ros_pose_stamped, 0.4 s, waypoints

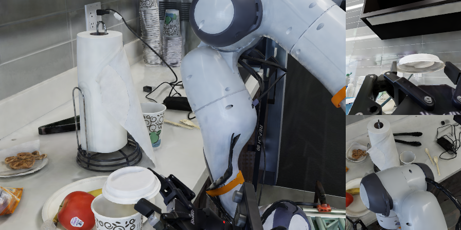R 416 93 153, 76 7 65, 5 -100 4, 88. Camera 307 683 502, 9 -93 -36, -100 -10 0
pose: {position: {x: 0.4159, y: 0.0928, z: 0.1529}, orientation: {x: -0.417, y: -0.029, z: -0.908, w: 0.017}}
gripper: {position: 0.0877}

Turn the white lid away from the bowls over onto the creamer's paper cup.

pose: {position: {x: 0.4301, y: 0.0894, z: 0.1477}, orientation: {x: -0.418, y: -0.011, z: -0.908, w: 0.028}}
gripper: {position: 0.0780}
